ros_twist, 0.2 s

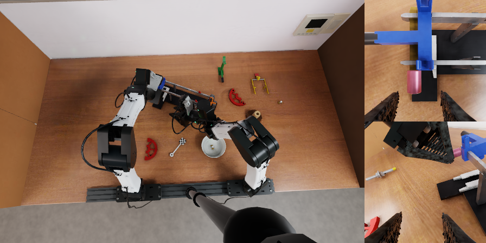R 360 79 101, 39 86 -33, 81 -49 -33, 40. L 456 164 100, 43 -21 -88, -40 -91 2, 41. Camera 29 56 949, 31 -2 -95, -5 -100 0

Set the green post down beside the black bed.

right_twist: {linear: {x: 0.079, y: -0.051, z: 0.116}, angular: {x: -0.07, y: -0.02, z: -0.28}}
right_gripper: {position: 0.040}
left_twist: {linear: {x: -0.108, y: 0.109, z: 0.131}, angular: {x: -0.11, y: -0.10, z: -0.03}}
left_gripper: {position: 0.041}
